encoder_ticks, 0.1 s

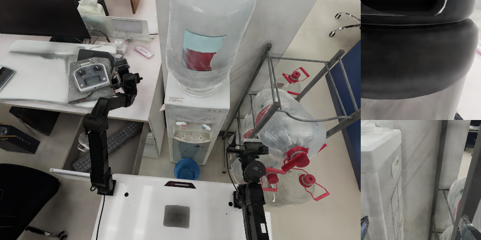R joints 5 1 1 0 4 -1, 244 -291 162, 100 1 -6, 1 -100 3, 88. L joints -7 121 73 30 -33 -7, 570 331 101, 83 45 -33, 46 -89 -7, 70. Camera -124 -29 965, 46 3 -89, 9 -100 1
2108,2064,2059,2042,2091,2033,88,1967,3426,2881,2385,1674,1964,70

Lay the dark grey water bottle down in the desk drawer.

2108,2064,2059,2042,2091,2033,88,1963,3314,2823,2291,1712,1931,28
